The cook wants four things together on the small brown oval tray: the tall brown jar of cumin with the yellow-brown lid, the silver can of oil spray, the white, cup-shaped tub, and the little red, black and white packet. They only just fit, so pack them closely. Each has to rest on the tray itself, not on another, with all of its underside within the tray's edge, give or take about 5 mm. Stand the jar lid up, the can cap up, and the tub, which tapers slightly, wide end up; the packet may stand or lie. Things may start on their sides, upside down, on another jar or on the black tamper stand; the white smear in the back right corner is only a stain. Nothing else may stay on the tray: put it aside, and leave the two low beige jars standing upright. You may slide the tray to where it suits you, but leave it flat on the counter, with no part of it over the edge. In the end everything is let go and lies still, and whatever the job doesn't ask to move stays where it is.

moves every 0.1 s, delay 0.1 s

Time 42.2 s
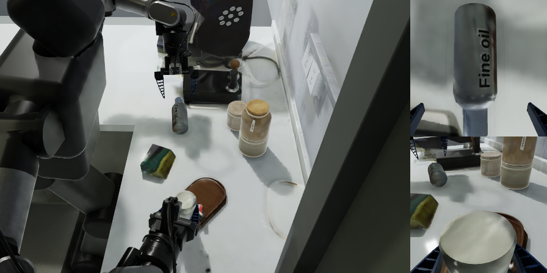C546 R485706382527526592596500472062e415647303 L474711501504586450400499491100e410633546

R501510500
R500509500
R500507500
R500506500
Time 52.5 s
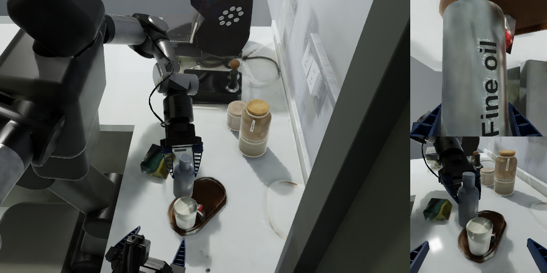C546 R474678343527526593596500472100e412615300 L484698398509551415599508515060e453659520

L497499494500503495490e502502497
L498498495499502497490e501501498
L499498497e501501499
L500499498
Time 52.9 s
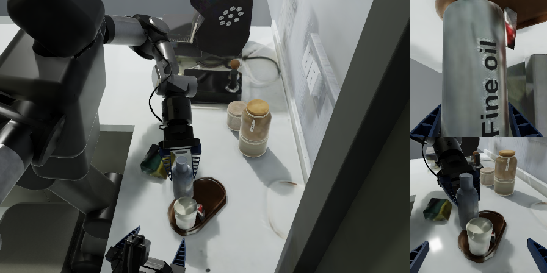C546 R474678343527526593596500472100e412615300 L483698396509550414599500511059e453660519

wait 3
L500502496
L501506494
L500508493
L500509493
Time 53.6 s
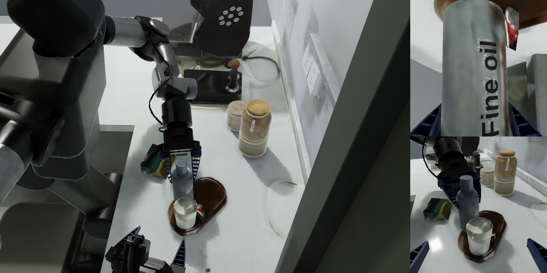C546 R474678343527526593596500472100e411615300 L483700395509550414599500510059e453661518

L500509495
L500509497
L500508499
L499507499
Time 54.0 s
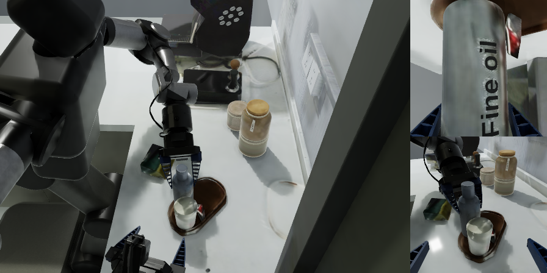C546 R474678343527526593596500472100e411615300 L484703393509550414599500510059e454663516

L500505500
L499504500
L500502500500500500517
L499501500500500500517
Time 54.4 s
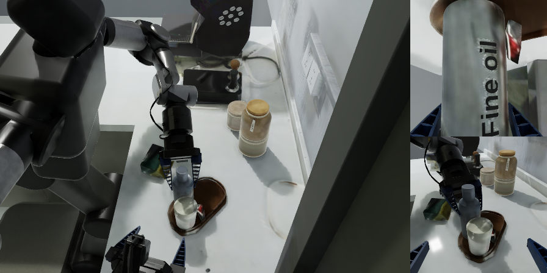C546 R474678343527526593596500472100e411615300 L484704393509550414599500510059e453664516

L500501500500500501513
hold
L499498505
L498495509
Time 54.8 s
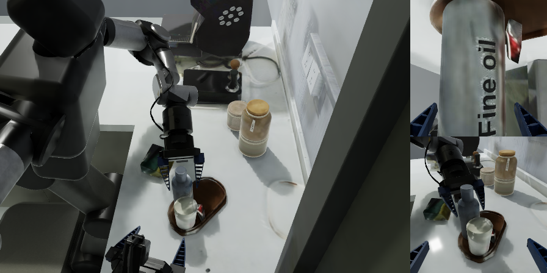C546 R474678343527526593596500472100e411615300 L484704393509550414599500510075e453664516

L498486518
L496479524
L497468524500499499526
L497459521500500499526
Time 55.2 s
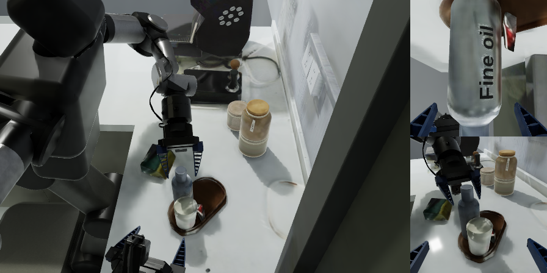C546 R474678343527526593596500472100e411615300 L483697400509549414599500510080e452657523

L497453518500500500514
L499450516
L499449515
L499449515
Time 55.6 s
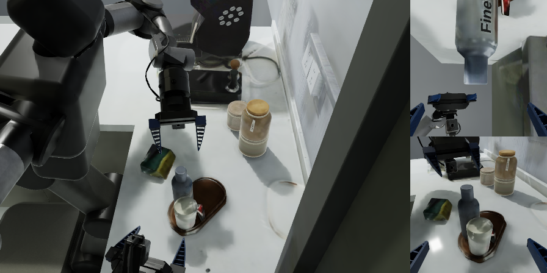C546 R474678343527526593596500472100e411615300 L482677407509549413599501511100e450644530

L499471509
L500492503
hold
hold
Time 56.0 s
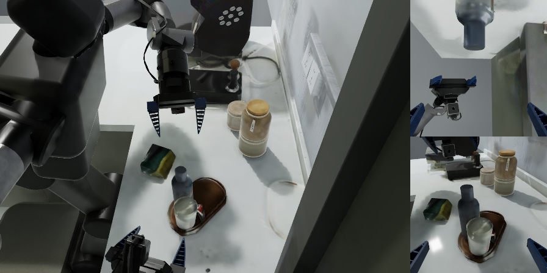C546 R474678343527526593596500472100e411615300 L482667410509549413599500511100e449637533

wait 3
L506502503501499500500e501500499
L521505511504497499500e501500499
L542508522506493498500e502499499
L558508533508490498500e502499499
L566509545509488499500e502499499
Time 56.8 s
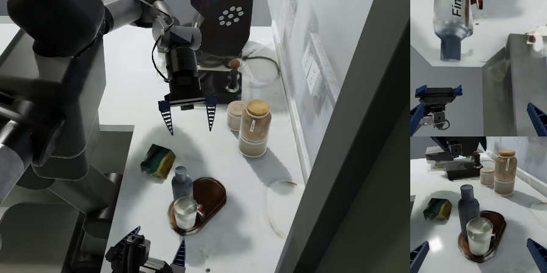C546 R474678343527526593596500472100e411615300 L493670416515555418598498517100e450636533

L569506555509487500500e502499499
L565504561508486502500e502499499
L558501563506487503500e502499499
L547499562505488503500e502499499
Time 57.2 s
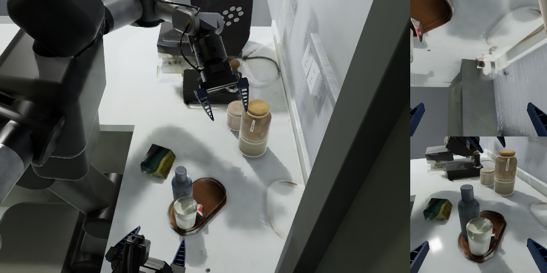C546 R474678343527526593596500472100e411615300 L520674439528566430594496534100e450636532

L536498557503490504500e501499499
L526497547501492504500e502499499
L518497535500494503500e501499499
L510497520500497502500e501500499
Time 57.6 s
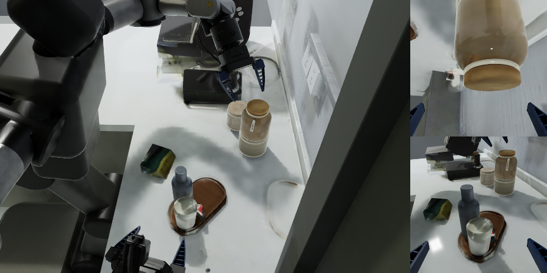C546 R474678343527526593596500472100e411615300 L534674460533571438589499546100e451635532

L504498508e501500499
L502498500
hold
hold
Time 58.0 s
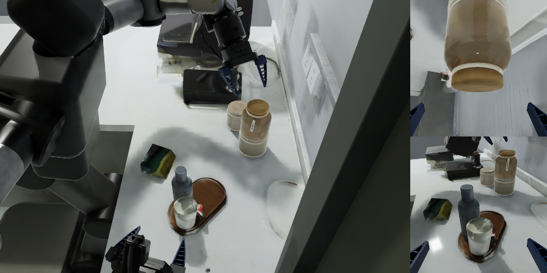C546 R474678343527526593596500472100e411615300 L536673464533571438588500548100e451635532

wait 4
L502505497
L504509494
L505512492
L505510493
L504510493
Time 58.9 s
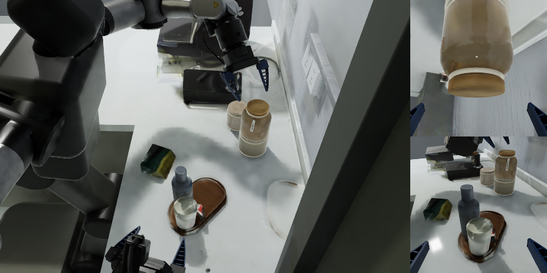C546 R474678343527526593596500472100e411615300 L538677461533571438588500548100e453637530

L505510492
L505511491
L505509492
L505509492
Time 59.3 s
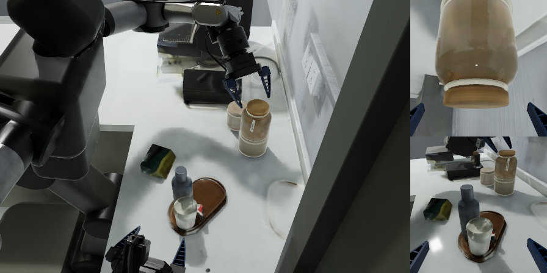C546 R474678343527526593596500472100e411615300 L540681458533571438588500548100e455640528

L505509492
L504508494
L504507495
L504507494
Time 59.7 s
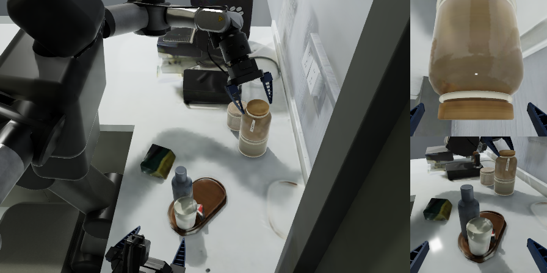C546 R474678343527526593596500472100e411615300 L541684455533571438588500548100e457641526

L502505495500500500460
L501502499500499500460
L501500500500499500463
L500500500500500500481
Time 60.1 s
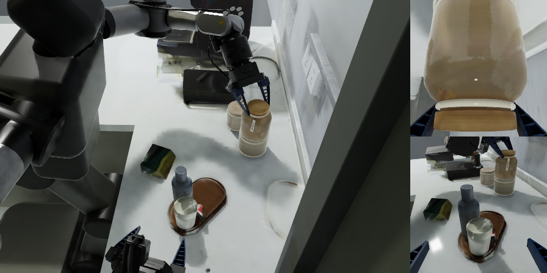C546 R474678343527526593596500472100e411615300 L542685454534571438588500548069e457642525

L500500500500500500481
L500500500500500499481
L500493500
L499486501
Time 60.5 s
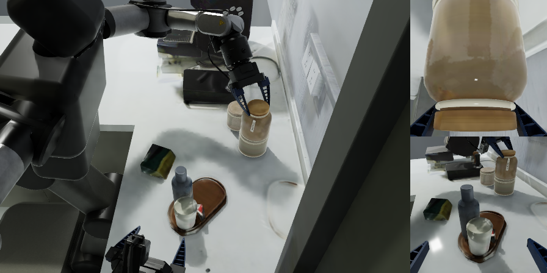C546 R474678343527526593596500472100e411615300 L542685454534571438588500548069e457642525

L496474493
L493465484
L488466475
L484470471
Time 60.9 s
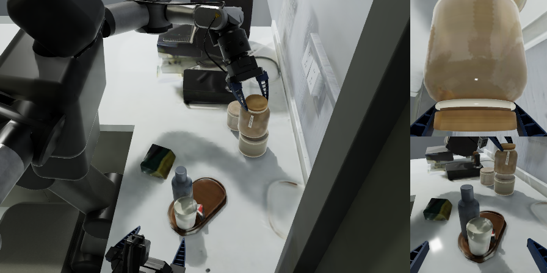C546 R474678343527526593596500472100e411615300 L539677450534571439587501549069e458638526

L489482480
L498492494
L502498501
L501497500
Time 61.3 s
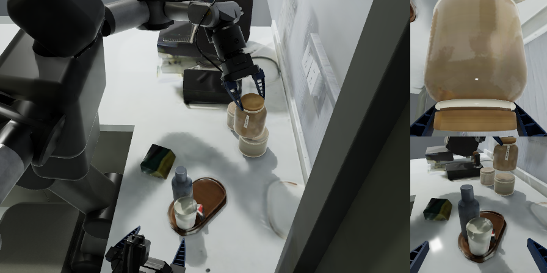C546 R474678343527526593596500472100e411615300 L535671444534571438588500548069e458636525

L501497500
L501497500
L501497500
L501497500
L501497500
L501498500
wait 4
L494508487500505501490e505505495
L476531455501517502490e514517483
L451554420501530502490e521530468
L431561404500537502490e523535459
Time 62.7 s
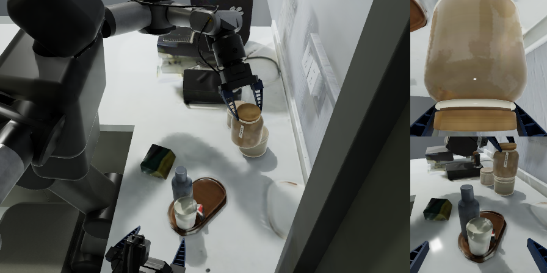C546 R474678343527526593596500472100e411615300 L529679432523572434595499533069e461640521

L428550414498534502490e518531460
L447530444498523501490e511520472
L476513478499509500490e504508488
L495502495
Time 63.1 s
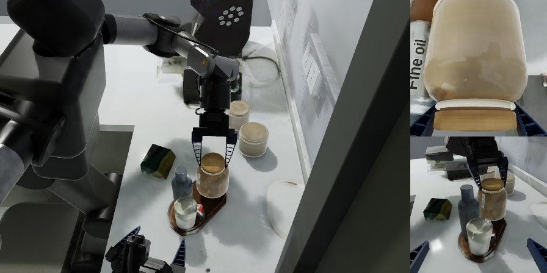C546 R474678343527526593596500472100e411615300 L504696404495571429600500493069e467650508

L499501500
L499501500
hold
L499501500
L498502500
L498502500
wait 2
L497505499
L494508497
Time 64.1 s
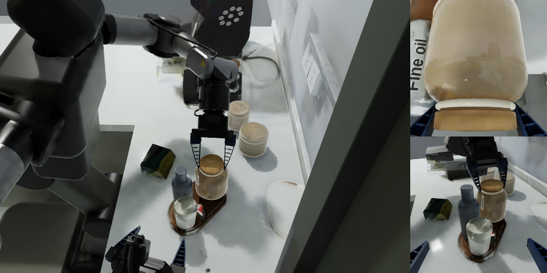C546 R474678343527526593596500472100e411615300 L504696404495570429600500493069e467650507

L492509496501500501490
L492509496
L495509497
L496509498
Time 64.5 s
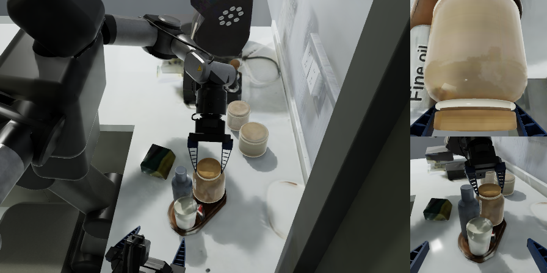C546 R474678343527526593596500472100e411615300 L502699403495571430600500493069e467652507

L498508499
L499507499
L500505500
L499504500
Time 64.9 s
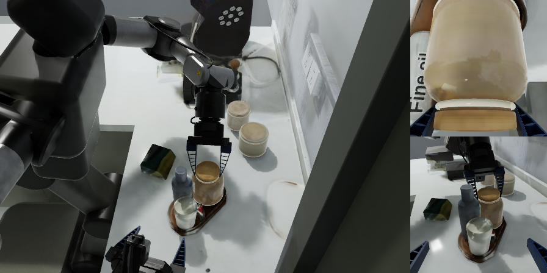C546 R474678343527526593596500472100e411615300 L501702403495571430600500493069e466653507

L500502500500500500517
L500501500500500500517
L499501500500500500513
L499501500
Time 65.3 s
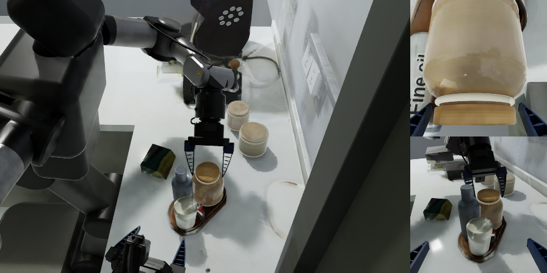C546 R474678343527526593596500472100e411615300 L501702402495571430600500493084e466653507

L499498504
L500495509
L500486517
L500480524
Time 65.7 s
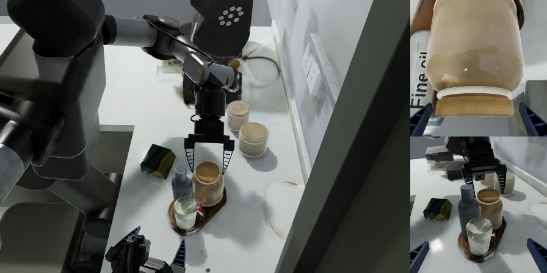C546 R474678343527526593596500472100e411615300 L501701404495571430600500493084e466653508

L501473532501500500516
L501470537501500500516
L502468540500500500509
L502469541
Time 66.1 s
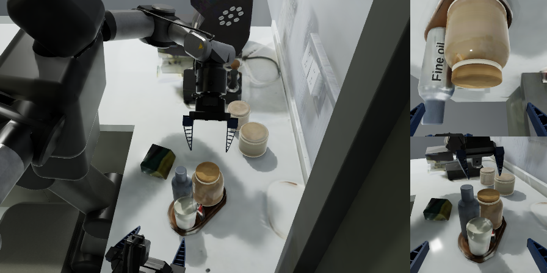C546 R474678343527526593596500472100e411615300 L502688417495571430600500492099e463645518

L502469542
L501469542
L502469542
L503469542
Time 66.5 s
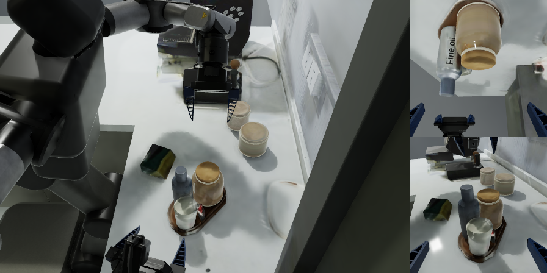C546 R474678343527526593596500472100e411615300 L503674434494571430600500492100e458637526

L503482525
L501496508
L498502501
L499502501
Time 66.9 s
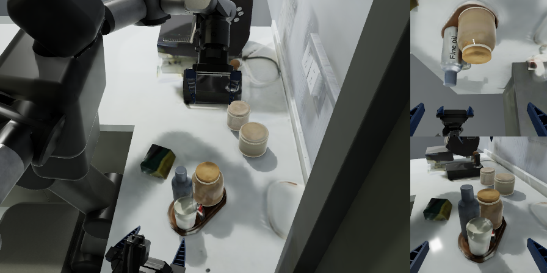C546 R474678343527526593596500472100e411615300 L504668442495571430600500492100e455633529

L499502501
L499502501
L499502501
L499502501
L499502501
L499502501
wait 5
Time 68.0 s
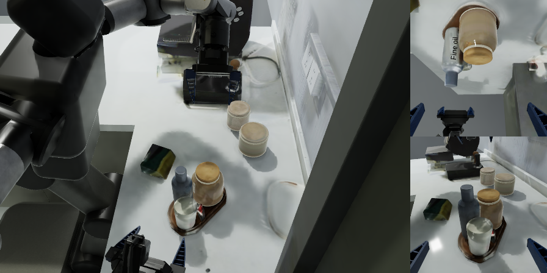C546 R474678343527526593596500472100e411615300 L504668442495571430600500492100e455633529

hold
hold
hold
hold
